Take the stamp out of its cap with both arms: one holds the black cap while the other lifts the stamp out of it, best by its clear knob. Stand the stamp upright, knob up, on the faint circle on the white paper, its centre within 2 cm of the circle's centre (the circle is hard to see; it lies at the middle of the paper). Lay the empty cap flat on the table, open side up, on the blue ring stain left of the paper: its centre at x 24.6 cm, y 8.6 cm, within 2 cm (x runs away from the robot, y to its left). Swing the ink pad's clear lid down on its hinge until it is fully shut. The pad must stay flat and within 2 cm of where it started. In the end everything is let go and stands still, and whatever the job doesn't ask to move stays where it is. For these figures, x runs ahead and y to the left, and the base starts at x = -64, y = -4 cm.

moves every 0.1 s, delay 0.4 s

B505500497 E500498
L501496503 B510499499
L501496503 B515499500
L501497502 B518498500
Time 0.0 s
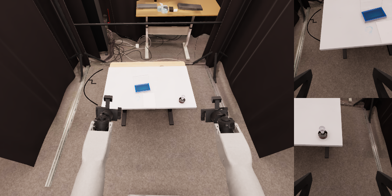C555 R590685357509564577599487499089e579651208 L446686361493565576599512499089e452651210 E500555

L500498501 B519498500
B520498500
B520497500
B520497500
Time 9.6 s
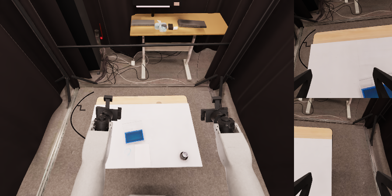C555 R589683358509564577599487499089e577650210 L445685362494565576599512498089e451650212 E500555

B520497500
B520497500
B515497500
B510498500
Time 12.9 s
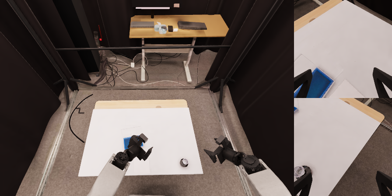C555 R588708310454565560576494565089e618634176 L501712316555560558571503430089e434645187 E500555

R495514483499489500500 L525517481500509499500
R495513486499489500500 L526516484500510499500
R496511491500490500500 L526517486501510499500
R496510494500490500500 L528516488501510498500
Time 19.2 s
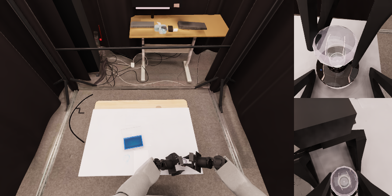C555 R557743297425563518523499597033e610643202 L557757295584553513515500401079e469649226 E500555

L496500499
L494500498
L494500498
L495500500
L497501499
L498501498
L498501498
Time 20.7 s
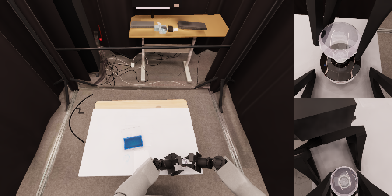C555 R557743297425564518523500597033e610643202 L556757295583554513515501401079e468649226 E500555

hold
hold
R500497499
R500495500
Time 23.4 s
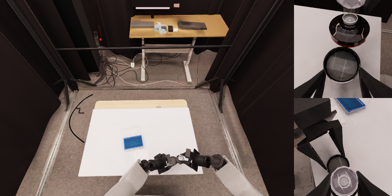C555 R549729299427564525533500594033e610642193 L538748297581554523528500404049e451650211 E500555

R472499502501503500490 L467499500500494500500
R468499503501504500490 L464497501500493500500
R476498502500503501490 L471499501500495501500
R473498500500502501490 L470499502500496501500
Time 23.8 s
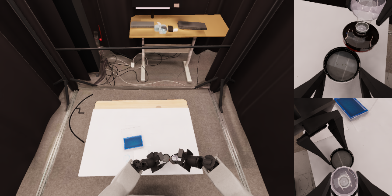C555 R539730299428564527536501593033e605644193 L526745300579554530535501406049e444649207 E500555

R472499502500503500490 L468497503500495500500
R468499503500504500490 L464495503500493499500
R476499502 L471499501500495500500
R473498500501502501490 L470500500500495501500
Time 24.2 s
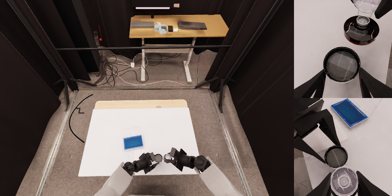C555 R529729301430564531540500591033e599646192 L514745300576554535542500409049e439648203 E500555

R473499502501503500490 L468498501500495500500
R469499503500503500490 L464496502501494500500
R477500501 L471498501501496501500
R474499502500502501490 L471499501500496501500
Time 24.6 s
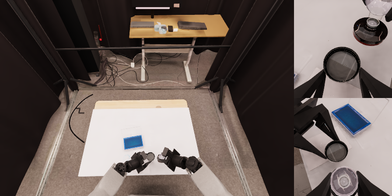C555 R515723303431564534545501589033e587641193 L498738304574554540548500412049e428641202 E500555

R473501504501503500490 L469497503500495499500
R468501504501503500490 L464497503500495499500
R475500503 L472499501500497501500
R475504501500502501490 L471503500500496501500
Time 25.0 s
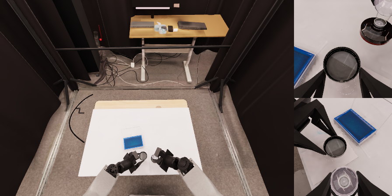C555 R505724303432564536548501588033e580643194 L486737306570555545554500416049e424639199 E500555

R478508503500503500490 L471505501500494500500
R478510502500503500490 L473505500500494499500
R481507502 L475507499500495500500
R486503502 L483504499
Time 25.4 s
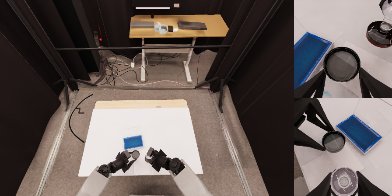C555 R496724304434564539551501586033e573644194 L474736308567555550560501420049e420638198 E500555

R490504502 L489506500
R494506503 L492508500
R495508502 L493510501
R496506501 L494508502
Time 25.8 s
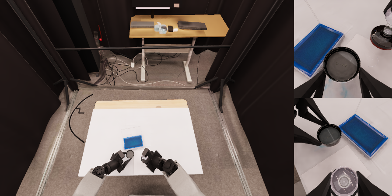C555 R490729304436565540554501584033e567644196 L466738308564554554565500424049e419637197 E500555

R495504501 L497504505
R494504501 L498504504
R494504502 L499504503
R494503502 L498505502
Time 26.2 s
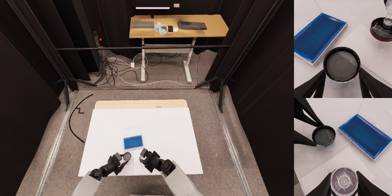C555 R488732305436565541554501584033e565644197 L461742306563555555566500424049e419637198 E500555

R496501502 L500502502
R498499502 L501500503
R498498502 L502498503
R498499502 L503498503
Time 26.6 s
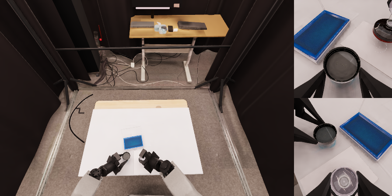C555 R487734304436565541554501584033e564645198 L460744307563555555566500425049e419638200 E500555

R498499501 L502498503
L502499502
L502499502
L501499501
hold
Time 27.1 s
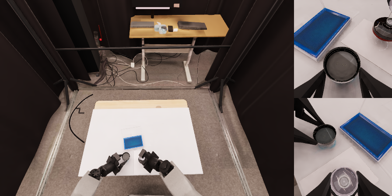C555 R486734305435564541554501584033e564645199 L459745307563555555566500425049e420638200 E500555

hold
hold
R499507499 L500506499
R499507499e503500504 L500506499e503501503
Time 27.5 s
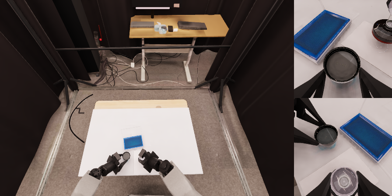C555 R486734305435564541554501584033e564645199 L460744307563554555565500424049e420638201 E500555

R499509498 L500509499
R499509499 L501509500
R501507501 L501506501
R502507500 L501505501
R501506500 L500506500
R500507500 L501507500
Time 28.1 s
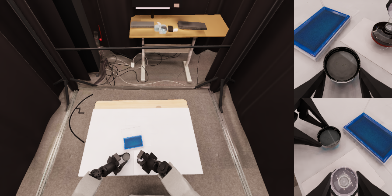C555 R484736304435564540553500585033e563645200 L459747307563554555566500425049e421638202 E500555

R499507500 L501507500
R499507499 L501507500
R500505500 L500506500
R500503501 L501503501
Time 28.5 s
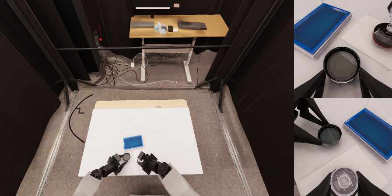C555 R484739303435565540553500585033e563645201 L459749307563554555566500425049e422639204 E500555

R501501502 L501501501
R501500502
hold
hold
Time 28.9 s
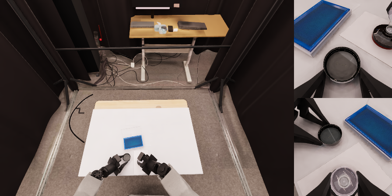C555 R484742303435564540553500585033e562645202 L459751306564553556565500424049e423640205 E500555

hold
R501500501500501500528 L501500500500500500520
R500500500500501500528 L501500500500500500520
R500500499500500500525 L500501501500499501513
R500500500500500500506 L500500500500500500500 B500500500
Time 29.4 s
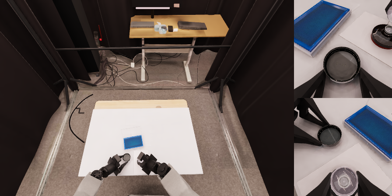C555 R488747300435564540552500585033e567651201 L464757304564553556566500425049e429646202 E500555

R500500500 L500500500
hold
hold
R509491494 L499492498
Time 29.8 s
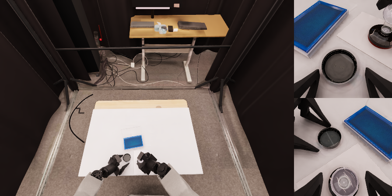C555 R488747301435564541553500585059e567651201 L465757303564553555565500424067e429646202 E500555

R518483488 L498483497
R529472481 L496471497
R543473473 L489468492
R542477473 L487473490
R532480478 L490478491
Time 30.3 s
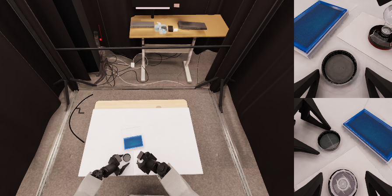C555 R488743301434563542553499585059e569650198 L466755304564553555565500424067e428645201 E500555

R517490487 L495488495
R504495495 L497495496
L498499498
L498499499
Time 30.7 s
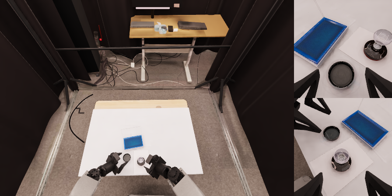C555 R502733293435564542553499585059e580648186 L464744303564553555565500424067e422642193 E500555

L497500499
L497500499
L498500499
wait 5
L498496511499503502460
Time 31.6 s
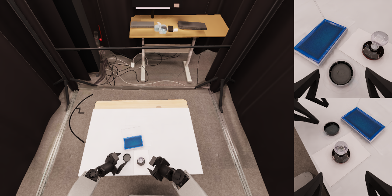C555 R505731291436564542554499584059e584647183 L464742302564553555565500424067e420641191 E500555

L496492522498505503460
L492488534497507505460
L491482547499507505467
L491482545499507505484
L492483542498507505500
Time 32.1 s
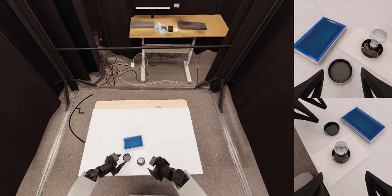C555 R505731291436564542554499584059e584647183 L463742301565555552563499423044e420641192 E500555

L493487537497508505500
L493488536498507504500
L492487537498506505500
L492485541498507505500
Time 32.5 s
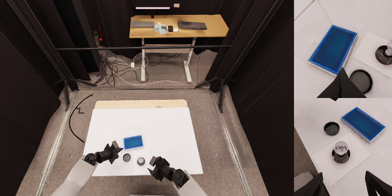C555 R505731291436564542554499584059e584647183 L461736316566561544556500417000e416641204 E500555

L493484540498507505500
L492485543498507505500
L494487543498507505500
L495489541498507505500
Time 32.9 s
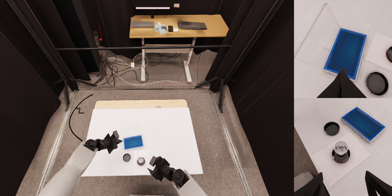C555 R505731291436564542554499584059e584647183 L459733327566567534547498412000e415640217 E500555

L501497539498506504500
L506501526499504502500
L511507523498505502500
L510506515498504502500
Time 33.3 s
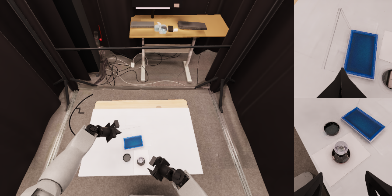C555 R505731291436564542554499584059e584647183 L456730340564573524537497407000e416638233 E500555

L508511517497504503500
L516513520498507503500
L521520521497509505500
L526517518498508504500
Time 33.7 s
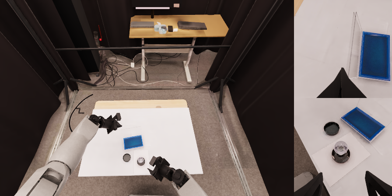C555 R501725294436564542554499584059e579641184 L452726352562576517530496405000e416630250 E500555

L529514508498507503500
L525516497498506503500
L518506488498504502500
L511497482
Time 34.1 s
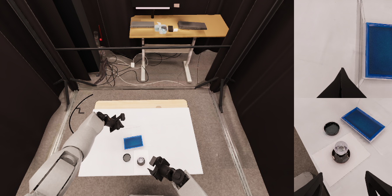C555 R505731291436564542554499584059e584647183 L460740353558581508523493403000e432633260 E500555

L504490478
L498488478
L497490475
L500492473
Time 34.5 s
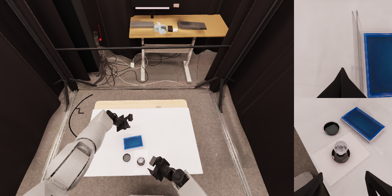C555 R501725294436564542554499584059e578641184 L466737355556583502515492401000e435626269 E500555

L504499469501500500500
L505505467502499500500
L504514467502497500500
L504519468501497500500
